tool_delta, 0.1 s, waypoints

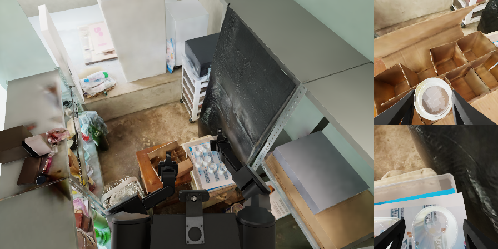R 217 1294 713, -7 77 63, 99 0 11, 67. L -88 1191 527, -10 65 76, 100 8 6, 42. Camera 1289, 1 84 55, 100 -2 0

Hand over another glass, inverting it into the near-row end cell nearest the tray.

R500500500500500500499 L489501507501498492491
